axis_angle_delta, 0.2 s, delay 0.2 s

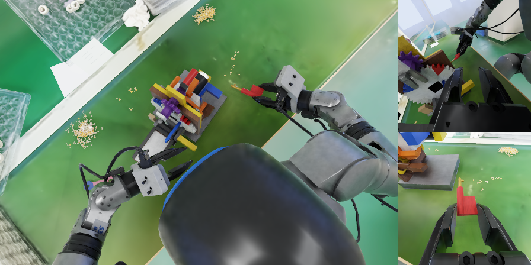R 159 -257 44, 79 34 -51, 33 -94 -11, 30. L 161 -13 145, -26 -94 -24, -89 33 -32, 25. Camera 91 14 765, 14 -13 -98, -69 -72 0

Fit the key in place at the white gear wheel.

right position: -2.1 3.3 4.1; rotation: -0.20 -0.50 0.84 10.9; gripper: 0.0
left position: 0.0 0.0 0.0; gripper: 2.5
